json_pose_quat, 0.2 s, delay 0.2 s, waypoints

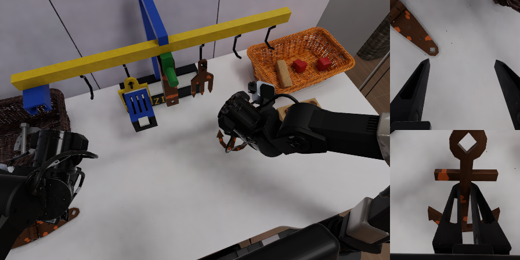R 331 -158 113, 62 -10 -77, -45 -86 -25, 11. L 304 277 144, 41 31 -86, 79 -60 16, 69. Camera 89 50 655, 43 -16 -89, -34 -94 0
{"right": {"position": [0.331, -0.158, 0.113], "rotation": [0.041, -0.904, 0.265, -0.334], "gripper": 0.011}, "left": {"position": [0.304, 0.277, 0.144], "rotation": [0.043, -0.854, -0.448, -0.261], "gripper": 0.069}}

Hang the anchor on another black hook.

{"right": {"position": [0.341, -0.169, 0.151], "rotation": [0.066, -0.883, 0.172, -0.431], "gripper": 0.000}, "left": {"position": [0.289, 0.337, 0.124], "rotation": [0.056, -0.810, -0.551, -0.194], "gripper": 0.064}}
